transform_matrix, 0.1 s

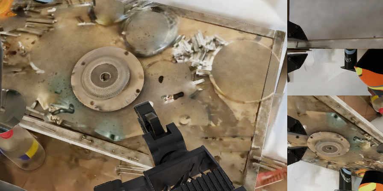R 285 -77 98, 61 53 -59, 45 39 81, 23. L 145 272 0, 97 -23 -1, 1 0 100, 27. Camera 66 -184 700, 38 18 -91, 32 -94 -5
right matrix: -0.659 0.445 0.606 0.285 0.752 0.391 0.530 -0.077 -0.001 0.806 -0.592 0.098; gripper: 0.023
left matrix: 0.228 0.013 0.974 0.145 0.974 -0.004 -0.228 0.272 0.001 1.000 -0.014 0.000; gripper: 0.027

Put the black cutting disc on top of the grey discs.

right matrix: -0.659 0.446 0.606 0.285 0.752 0.392 0.530 -0.077 -0.002 0.805 -0.593 0.097; gripper: 0.024
left matrix: 0.224 0.004 0.974 0.167 0.974 -0.005 -0.224 0.267 0.004 1.000 -0.005 0.001; gripper: 0.020
